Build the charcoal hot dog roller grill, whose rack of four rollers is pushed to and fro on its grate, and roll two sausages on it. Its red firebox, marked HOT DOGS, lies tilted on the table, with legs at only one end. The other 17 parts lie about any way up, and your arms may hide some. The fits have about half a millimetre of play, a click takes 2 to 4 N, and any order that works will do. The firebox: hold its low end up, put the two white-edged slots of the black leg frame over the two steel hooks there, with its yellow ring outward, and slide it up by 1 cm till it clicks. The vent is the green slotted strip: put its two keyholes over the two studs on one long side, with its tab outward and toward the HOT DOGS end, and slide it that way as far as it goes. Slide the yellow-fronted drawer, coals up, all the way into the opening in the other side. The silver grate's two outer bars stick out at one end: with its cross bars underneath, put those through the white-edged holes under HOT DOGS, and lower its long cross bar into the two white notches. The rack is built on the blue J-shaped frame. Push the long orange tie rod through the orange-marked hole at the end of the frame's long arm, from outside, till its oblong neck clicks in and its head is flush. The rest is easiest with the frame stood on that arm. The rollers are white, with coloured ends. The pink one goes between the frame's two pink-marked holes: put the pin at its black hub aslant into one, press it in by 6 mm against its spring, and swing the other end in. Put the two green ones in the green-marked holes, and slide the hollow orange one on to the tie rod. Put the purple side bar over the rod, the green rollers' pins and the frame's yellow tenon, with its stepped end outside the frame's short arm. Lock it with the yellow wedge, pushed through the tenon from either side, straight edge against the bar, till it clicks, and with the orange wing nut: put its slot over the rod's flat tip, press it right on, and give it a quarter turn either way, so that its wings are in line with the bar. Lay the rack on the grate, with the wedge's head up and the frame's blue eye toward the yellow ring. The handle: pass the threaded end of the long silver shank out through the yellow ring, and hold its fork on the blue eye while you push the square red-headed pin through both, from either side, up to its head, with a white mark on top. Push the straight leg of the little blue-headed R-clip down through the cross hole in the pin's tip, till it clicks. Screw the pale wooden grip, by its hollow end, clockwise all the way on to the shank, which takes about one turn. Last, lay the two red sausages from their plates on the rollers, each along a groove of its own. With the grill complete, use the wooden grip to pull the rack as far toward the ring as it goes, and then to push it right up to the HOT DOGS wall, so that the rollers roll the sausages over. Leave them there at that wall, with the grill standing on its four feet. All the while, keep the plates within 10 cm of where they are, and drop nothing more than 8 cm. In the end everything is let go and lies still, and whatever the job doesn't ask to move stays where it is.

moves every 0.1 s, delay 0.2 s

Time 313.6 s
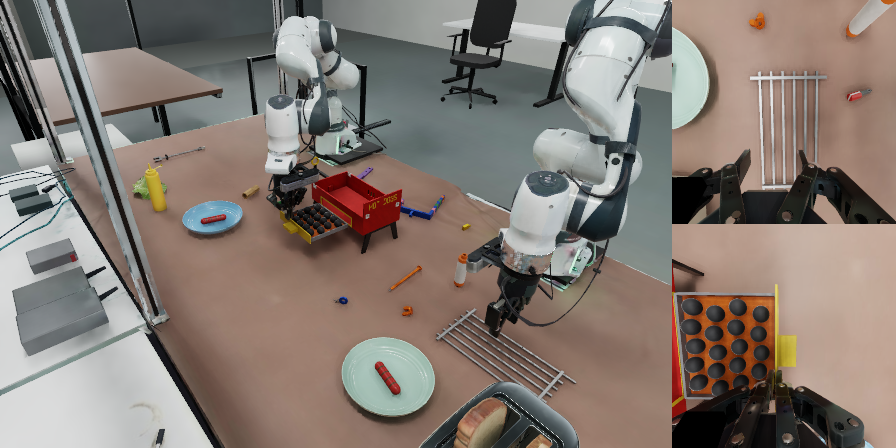C534 R464676524499600500420499440003e474569638 L591676411500600500577500564060e647535484

R501497507
R500495505
R499495504
R499495504
